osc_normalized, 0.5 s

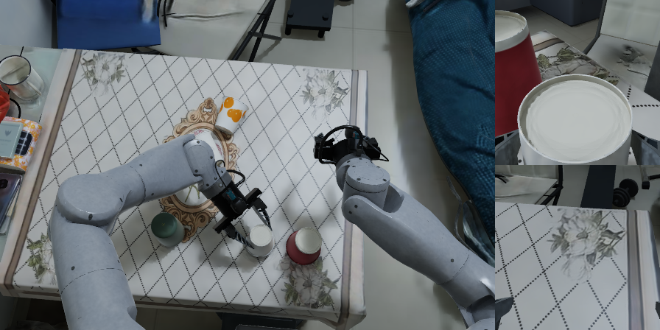R 514 -140 183, 76 4 -65, 5 -100 0, 81. L 282 30 76, -58 -67 -46, -76 65 1, 60. Camera 92 44 1095, 34 3 -94, 8 -100 0

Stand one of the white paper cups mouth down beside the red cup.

[0.000, 0.000, 0.000, 0.000, 0.000, 0.000, -1.00, -0.001, -0.001, -0.027, 0.004, 0.003, 0.000, -0.30]
